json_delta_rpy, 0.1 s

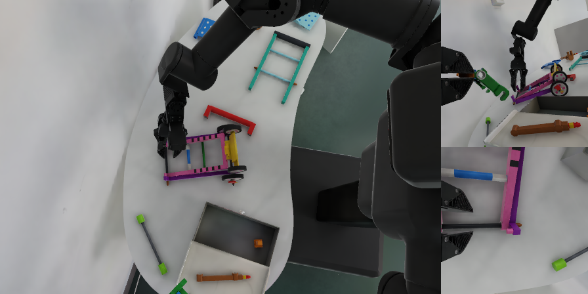R 542 -4 38, 9 47 -88, 92 29 25, 28. L 318 428 253, 44 -86 -26, 15 36 -92, 8. Camera 329 160 963, 5 -23 -97, -98 -21 0

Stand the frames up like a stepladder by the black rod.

{"right": {"position": {"x": -0.1, "y": 0.9, "z": -1.4}}, "left": {"grip": 0.00}}
